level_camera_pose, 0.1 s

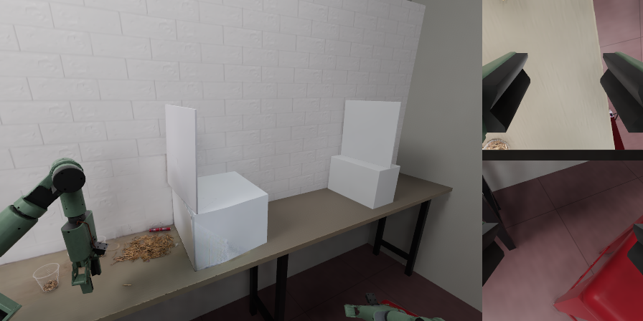R 430 753 647, 0 66 75, 100 -2 1, 75. L -422 509 524, 0 100 1, 22 1 -98, 50. Base. Camera 609, 0 29 96, 100 0 0
R607688412500566575600498501075 L395627381500600501522501402050 B500500500

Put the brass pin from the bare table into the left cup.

L395627381500600501522501402052 B510498489
